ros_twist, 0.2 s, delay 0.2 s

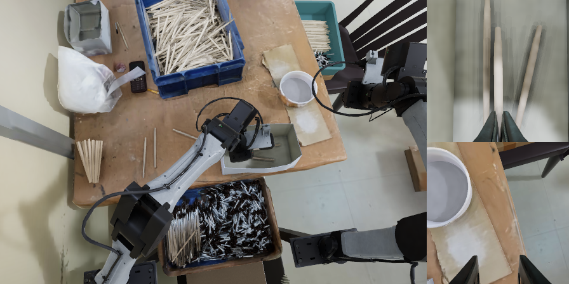R 406 -418 167, 44 -11 -89, -26 -97 -1, 31. L 329 -126 38, -2 -47 -88, -100 2 2, 6. Camera 150 12 760, 29 -4 -96, -15 -99 0

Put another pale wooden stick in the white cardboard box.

right_twist: {linear: {x: 0.000, y: 0.000, z: 0.000}, angular: {x: 0.00, y: 0.00, z: 0.00}}
right_gripper: {position: 0.032}
left_twist: {linear: {x: -0.003, y: -0.002, z: -0.017}, angular: {x: 0.01, y: 0.00, z: 0.00}}
left_gripper: {position: 0.000}
